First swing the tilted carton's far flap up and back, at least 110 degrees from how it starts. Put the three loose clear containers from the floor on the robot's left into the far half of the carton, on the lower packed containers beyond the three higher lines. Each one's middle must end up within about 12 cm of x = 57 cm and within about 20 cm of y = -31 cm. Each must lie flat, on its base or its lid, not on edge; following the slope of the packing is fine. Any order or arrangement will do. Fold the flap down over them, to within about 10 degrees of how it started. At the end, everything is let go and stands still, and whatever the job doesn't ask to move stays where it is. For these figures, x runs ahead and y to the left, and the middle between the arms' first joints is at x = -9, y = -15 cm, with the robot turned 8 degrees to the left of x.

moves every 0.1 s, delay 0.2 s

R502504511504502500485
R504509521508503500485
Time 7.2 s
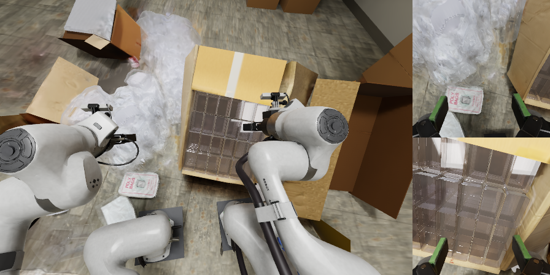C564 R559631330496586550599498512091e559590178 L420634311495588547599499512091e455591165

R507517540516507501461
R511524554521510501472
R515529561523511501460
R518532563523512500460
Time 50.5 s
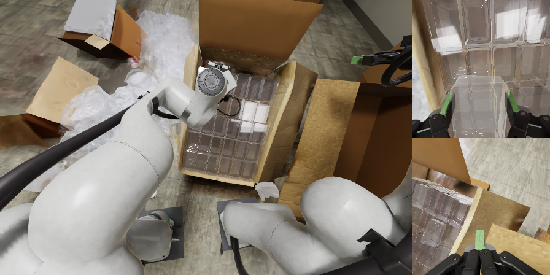C564 R632576369474565572594499534000e568564238 L516635371510581558598502481074e454563233

L563514531498494498490
L545526537498494498490
L526530537498494499490
L514528534498494499490
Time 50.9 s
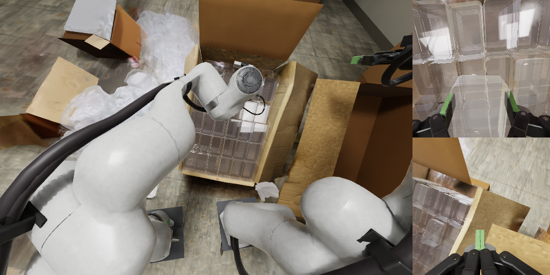C564 R632576369474565572594499534000e568564238 L539636374511581557598501480074e457566247

L506518526499494500490
L502508518500494500490
L500501513501494500490
L498498509501494501490
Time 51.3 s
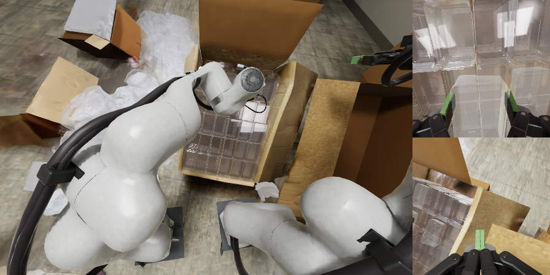C564 R632576369474565572594499534000e568564238 L544644380512583555598499480074e459570258

L497498508501494501490
L496499508501494501490
L497500507501495500490
L499502506500496500490
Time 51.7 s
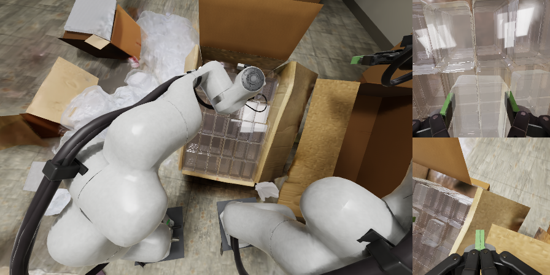C564 R632576369474565572594499534000e568564238 L544643381511582556598500481074e459571259

L500502504
L500502502
hold
hold
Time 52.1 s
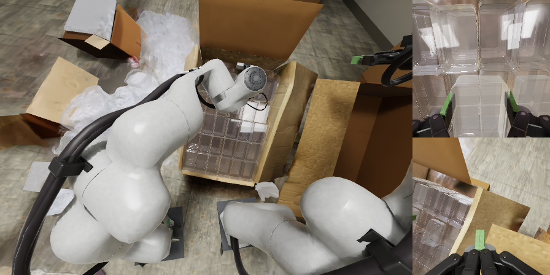C564 R632576369474565572594499534000e568564238 L544644383508582556599500485074e460572260

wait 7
L499509498
L499520497
L500528498
L501533499
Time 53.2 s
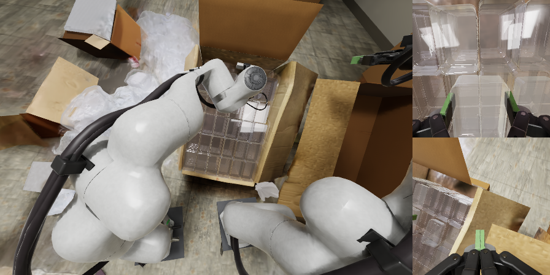C564 R632576369474565572594499534000e568564238 L544644383508582556599500486074e460572261

L503532505
L504529509
L504524511
L505520512
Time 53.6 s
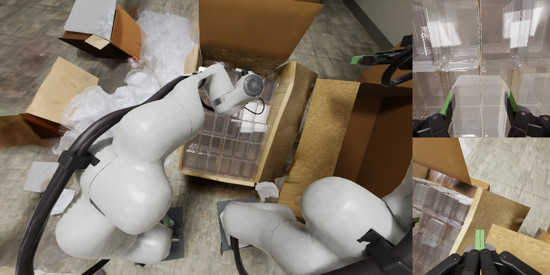C564 R632576369474565572594499534000e568564238 L543652383506583556599502486074e461573263

L506513509
L507507507501501497490
L507502505501501497490
L506500505
